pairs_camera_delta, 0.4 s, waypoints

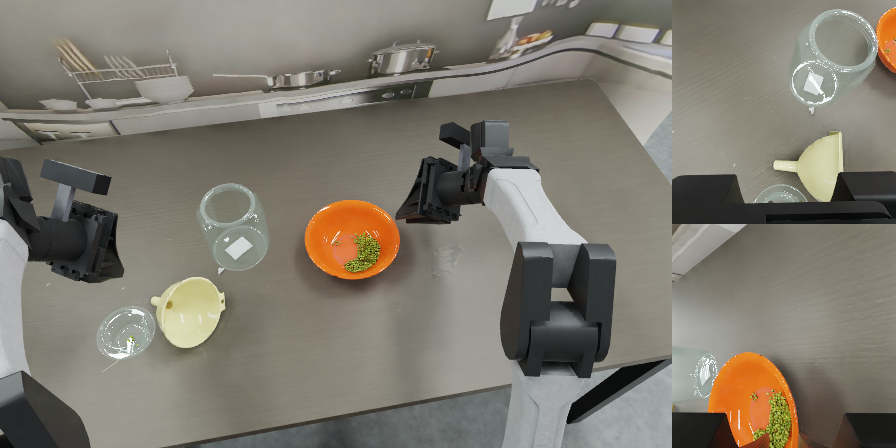R 126 -11 902, -61 4 79, 77 24 59, 25. L -340 71 756, 31 7 95, 91 26 -31, 23. Camera 824, 0 -58 -82

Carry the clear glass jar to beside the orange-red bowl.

R: position x=-130 y=-36 z=-69 rotation rx=+8.3 ry=+4.7 rz=+4.4 | L: position x=+53 y=-60 z=+16 rotation rx=+3.9 ry=+1.2 rz=-29.9 grip=-1
